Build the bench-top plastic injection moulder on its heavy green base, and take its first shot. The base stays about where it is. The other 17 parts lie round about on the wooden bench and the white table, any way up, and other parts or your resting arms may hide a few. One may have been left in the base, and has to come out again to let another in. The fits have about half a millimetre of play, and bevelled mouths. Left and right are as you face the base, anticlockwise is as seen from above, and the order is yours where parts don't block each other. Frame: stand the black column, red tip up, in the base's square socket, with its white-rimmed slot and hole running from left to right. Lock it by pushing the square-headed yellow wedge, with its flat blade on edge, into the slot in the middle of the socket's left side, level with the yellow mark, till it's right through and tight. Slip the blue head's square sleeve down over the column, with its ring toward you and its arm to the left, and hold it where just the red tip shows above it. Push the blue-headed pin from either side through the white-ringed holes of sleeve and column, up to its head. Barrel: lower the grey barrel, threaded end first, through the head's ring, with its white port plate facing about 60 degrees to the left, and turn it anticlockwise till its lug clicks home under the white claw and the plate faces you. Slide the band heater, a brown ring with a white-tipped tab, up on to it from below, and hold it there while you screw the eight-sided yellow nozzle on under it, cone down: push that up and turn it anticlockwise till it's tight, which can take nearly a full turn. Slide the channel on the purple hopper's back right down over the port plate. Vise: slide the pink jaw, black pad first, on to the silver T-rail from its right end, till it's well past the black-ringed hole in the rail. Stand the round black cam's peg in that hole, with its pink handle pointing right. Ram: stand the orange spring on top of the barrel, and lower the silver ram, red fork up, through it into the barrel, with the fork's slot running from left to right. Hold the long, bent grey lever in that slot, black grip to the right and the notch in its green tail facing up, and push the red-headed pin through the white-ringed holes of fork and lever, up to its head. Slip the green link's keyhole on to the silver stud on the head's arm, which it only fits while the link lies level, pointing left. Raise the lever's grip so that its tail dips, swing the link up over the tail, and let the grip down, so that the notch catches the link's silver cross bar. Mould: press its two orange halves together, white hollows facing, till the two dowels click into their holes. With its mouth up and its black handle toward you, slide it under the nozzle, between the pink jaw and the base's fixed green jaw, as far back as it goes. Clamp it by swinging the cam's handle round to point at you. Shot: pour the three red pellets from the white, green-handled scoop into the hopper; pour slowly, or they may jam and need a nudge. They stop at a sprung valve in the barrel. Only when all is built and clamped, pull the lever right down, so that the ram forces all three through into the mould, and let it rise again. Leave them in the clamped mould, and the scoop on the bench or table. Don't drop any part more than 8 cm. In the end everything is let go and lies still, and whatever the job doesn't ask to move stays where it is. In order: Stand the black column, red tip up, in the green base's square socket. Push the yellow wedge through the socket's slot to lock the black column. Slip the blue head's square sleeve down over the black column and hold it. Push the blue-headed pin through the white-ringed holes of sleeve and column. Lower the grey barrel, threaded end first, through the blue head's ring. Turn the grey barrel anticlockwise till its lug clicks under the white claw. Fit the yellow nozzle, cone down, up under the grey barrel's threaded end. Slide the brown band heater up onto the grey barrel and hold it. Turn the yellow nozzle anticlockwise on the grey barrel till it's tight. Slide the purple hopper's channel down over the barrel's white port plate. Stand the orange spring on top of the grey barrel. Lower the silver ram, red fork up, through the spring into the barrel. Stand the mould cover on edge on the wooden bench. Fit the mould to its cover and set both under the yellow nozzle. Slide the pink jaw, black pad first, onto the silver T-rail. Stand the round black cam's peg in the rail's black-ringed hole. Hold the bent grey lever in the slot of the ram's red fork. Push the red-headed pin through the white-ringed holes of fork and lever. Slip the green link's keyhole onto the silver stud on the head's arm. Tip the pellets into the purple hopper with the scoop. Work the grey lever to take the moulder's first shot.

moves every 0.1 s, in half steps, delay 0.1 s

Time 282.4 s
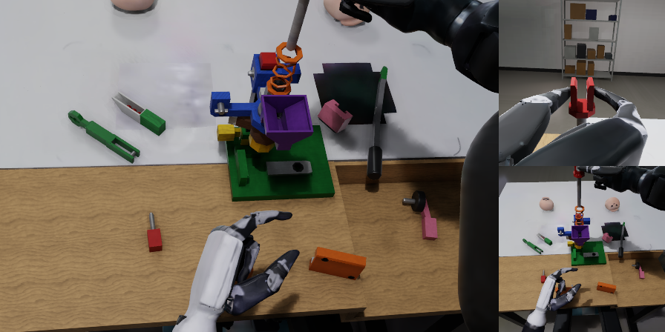C557 R531599376401496490490496599023e632605329 L530655322595497532472443577037e482703236

L475498519515474529500e518504503
L475500519513474527500e524504501
L477500517513476527500
L479498515513476527500
L477500513513476529500e518502499
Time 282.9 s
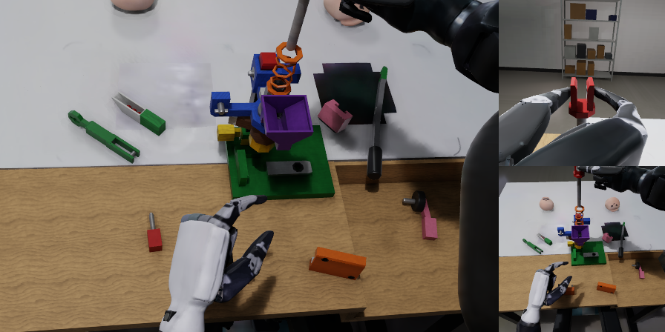C557 R531600376401496490490496599023e632605329 L523655327582515555472428563037e484703238

L475500513513476529500e522502497
L473502511511476527500
L473504511511476527500
L470506508511476529500
L468506506511474529500
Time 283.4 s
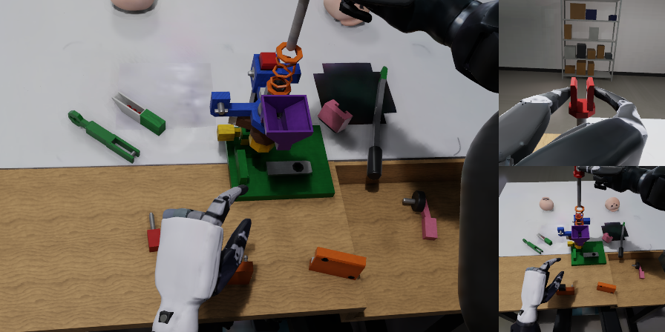C557 R531600376401496490490496599023e632605329 L517655330565526571479416550037e486703238

L464506504509474528500e509500488
L464506504509476528500
L464506504508474530500
L464506504508474530500
L462508502509474528500
